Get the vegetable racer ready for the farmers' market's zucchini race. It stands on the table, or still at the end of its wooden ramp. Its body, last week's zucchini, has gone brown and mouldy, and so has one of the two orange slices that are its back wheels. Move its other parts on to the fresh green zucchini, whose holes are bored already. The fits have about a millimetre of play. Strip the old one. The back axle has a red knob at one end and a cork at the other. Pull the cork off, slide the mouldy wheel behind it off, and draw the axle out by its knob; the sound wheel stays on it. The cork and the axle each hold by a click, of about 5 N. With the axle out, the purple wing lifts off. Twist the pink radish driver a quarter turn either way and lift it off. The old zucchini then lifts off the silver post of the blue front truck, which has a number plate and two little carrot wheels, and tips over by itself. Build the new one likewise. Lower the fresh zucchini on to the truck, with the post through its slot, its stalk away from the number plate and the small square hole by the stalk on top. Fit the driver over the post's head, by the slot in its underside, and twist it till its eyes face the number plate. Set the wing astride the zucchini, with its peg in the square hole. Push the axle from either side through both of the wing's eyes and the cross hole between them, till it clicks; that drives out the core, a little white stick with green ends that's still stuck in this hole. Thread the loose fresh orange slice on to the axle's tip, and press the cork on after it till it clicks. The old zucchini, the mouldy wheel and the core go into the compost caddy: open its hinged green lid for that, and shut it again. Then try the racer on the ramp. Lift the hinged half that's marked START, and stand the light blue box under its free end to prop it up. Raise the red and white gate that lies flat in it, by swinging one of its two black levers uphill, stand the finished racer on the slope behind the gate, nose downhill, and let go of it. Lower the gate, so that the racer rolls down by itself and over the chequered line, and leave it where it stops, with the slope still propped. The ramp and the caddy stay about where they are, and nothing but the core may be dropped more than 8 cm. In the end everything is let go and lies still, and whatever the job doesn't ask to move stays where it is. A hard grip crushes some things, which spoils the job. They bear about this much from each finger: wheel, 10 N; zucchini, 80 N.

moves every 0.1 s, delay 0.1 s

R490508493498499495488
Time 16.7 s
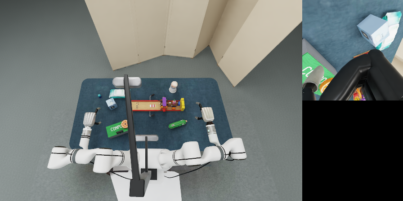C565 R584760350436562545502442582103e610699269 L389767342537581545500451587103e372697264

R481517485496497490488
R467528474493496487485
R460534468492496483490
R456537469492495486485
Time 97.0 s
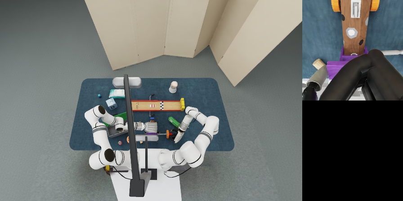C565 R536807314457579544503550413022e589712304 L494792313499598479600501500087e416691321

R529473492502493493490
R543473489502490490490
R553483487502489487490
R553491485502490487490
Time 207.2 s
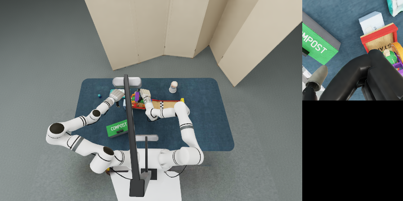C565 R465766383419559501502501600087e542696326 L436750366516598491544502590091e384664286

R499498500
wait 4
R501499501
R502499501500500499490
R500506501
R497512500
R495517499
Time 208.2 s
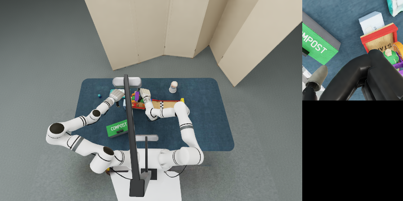C565 R464766384419559502502500600087e542697325 L436750366516598491544502590091e384664286

R495518499
R496516499
R497514499
R498508499
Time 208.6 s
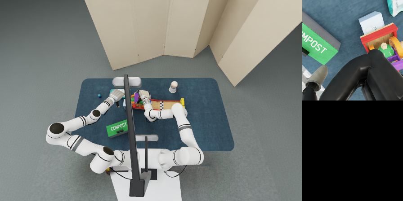C565 R462772384419559501502500600087e539701325 L436750366516598491544502590091e384664286

R499504499
R500502499
R500502499
R500502499
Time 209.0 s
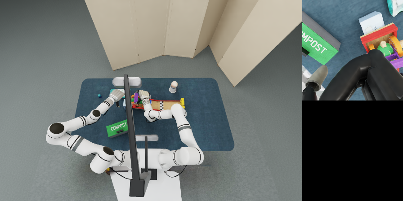C565 R462773384419559501502500600087e538702324 L436750366516598491544502590091e384664286

R500502499
R500502499
R501502499
hold
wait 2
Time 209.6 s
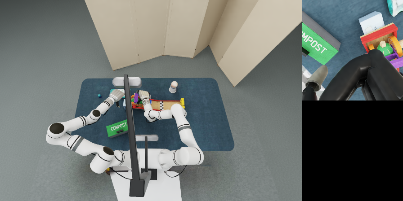C565 R462773384420559501502500600087e538702324 L436750366516598491544502590091e384664286

hold
R500500500500500500521
R500500500500500500521
R500500500500500500511
hold
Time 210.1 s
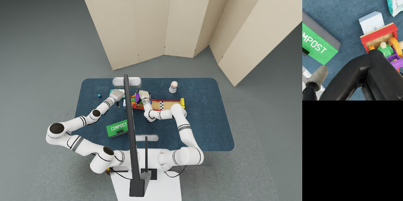C565 R462773384420559501502500600096e538702324 L436750366516598491544502590091e384664286

hold
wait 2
R512492500
R524483500
R532480496504491496500
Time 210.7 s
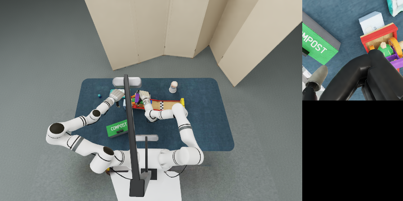C565 R464771383419559500501501600097e542700325 L436750366516598491544502590091e384664286

R532483489508480492500
R527491484512474488500
R523496483516472485500
R517501482519473483496
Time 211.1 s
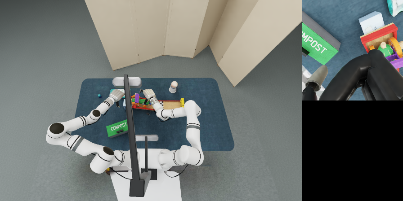C565 R475765378430570487472488595097e558692325 L436750366516598491544502590091e384664286

R515504484522475483500
R511507484523476483493
R510510485524478482494
R508512485525480482491
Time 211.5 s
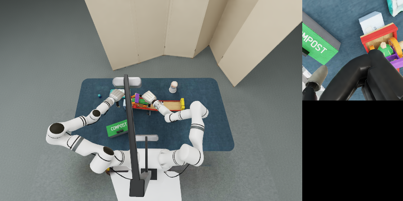C565 R481767372455589492435473571094e567692323 L436750366516598491544502590091e384664286

R506514485526481483493
R503517485526482483490
R502519487527483483493
R500522487528484484493
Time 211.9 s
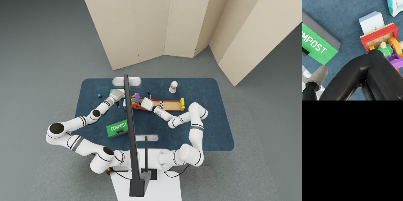C565 R483772366478595520412472538079e566697323 L436750366516598491544502590091e384664286

R500525486528485484500
R498529486526487485500
R496530487525488486500
R495530487522491488500
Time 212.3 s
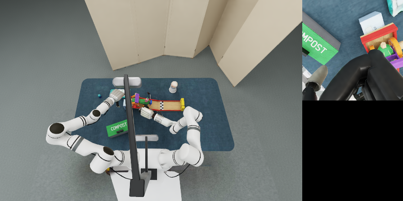C565 R482783362492583555401485509073e561709321 L436750366516598491544502590091e384664286

R495530488520493490500
R498525491515496493500
R501521493510497495500
R501511497505499498500
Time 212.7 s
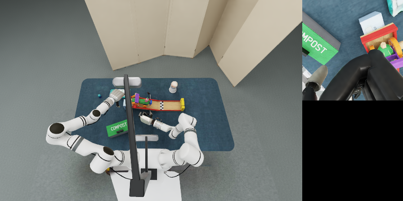C565 R481794358497567575400498497073e556722317 L436750366516598491544502590091e384664286

R500504498
hold
hold
hold
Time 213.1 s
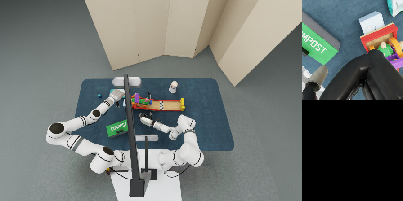C565 R481796357497565576400500497073e556725315 L436750366516598491544502590091e384664286

R512503500
R523507500
R526509500
R523507501
R520500500
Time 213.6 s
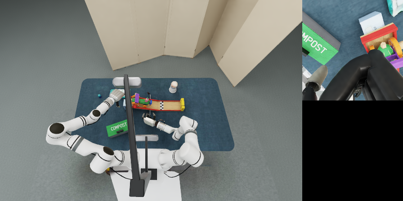C565 R489798357497565576400499497073e559726313 L436750366516598491544502590091e384664286

R519494500
R518492500
R520494501
R521498501
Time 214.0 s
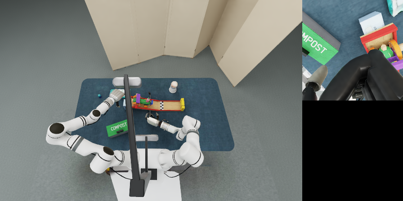C565 R496796357497564577400499496073e563725313 L436750366516598491544502590091e384664286

R522502501
R521506501
R520509501
R517511501
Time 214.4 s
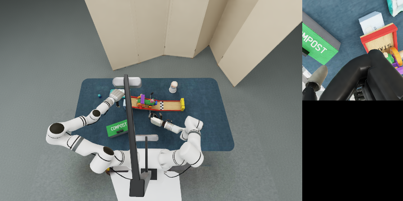C565 R504797357496564577400498496073e567725312 L436750366516598491544502590091e384664286

R514511500
R508508500
R504505500
R502503500
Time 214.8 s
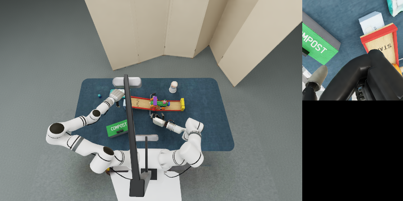C565 R507799357496564577400498496073e568727310 L436750366516598491544502590091e384664286

R503503500
R502503500
R502502500
R502502500
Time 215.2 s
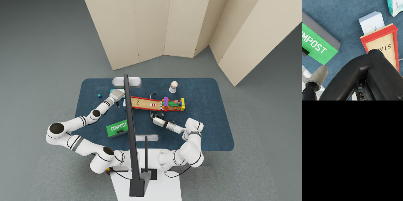C565 R508800357496564577400499496073e568727310 L436750366516598491544502590091e384664286

R501502500
hold
hold
hold
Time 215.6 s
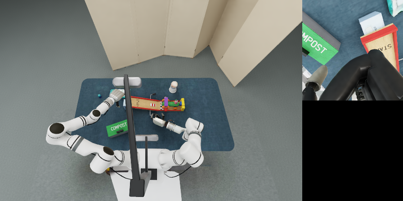C565 R508800357497564577400499497073e568727310 L436750366516598491544502590091e384664286

R500491500
R499480500
R497472501
R495470502
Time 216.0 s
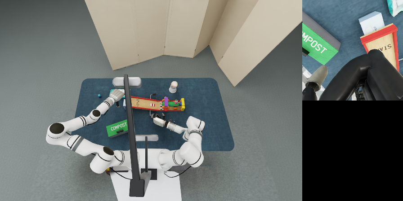C565 R509797356498565576400501497073e569723312 L436750366516598491544502590091e384664286

R495475502
R495479502
R496486502
R497492502
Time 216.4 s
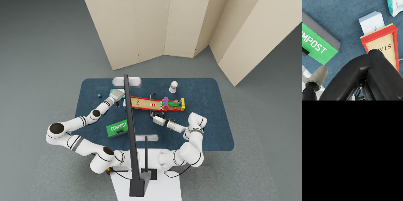C565 R508789356498565576400501497073e571716315 L436750366516598491544502590091e384664286

R497494501
R496494501
R496494501
R497494501
R498495501
